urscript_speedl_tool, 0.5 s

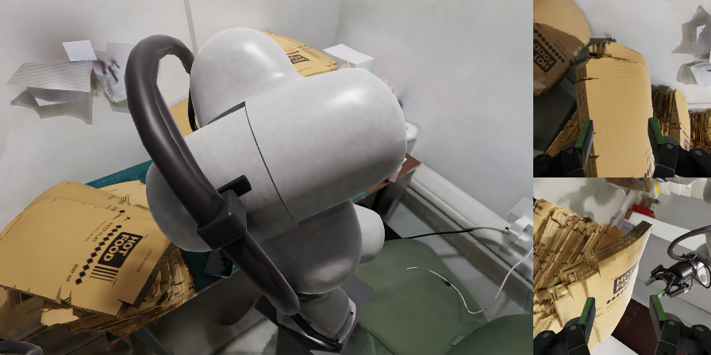R -183 513 426, -58 46 -67, -2 -83 -55, 64. L -538 517 231, -19 48 85, 21 -83 52, 64. Camera 795, 0 72 69, 100 0 0

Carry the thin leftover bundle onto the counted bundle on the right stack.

speedl(in_tool([0.003, -0.020, 0.006, -0.18, -0.01, 0.53]), a=5) # right
rq_move(75) # right
speedl(in_tool([-0.008, -0.019, 0.003, -0.18, 0.04, -0.53]), a=5) # left
rq_move(76) # left
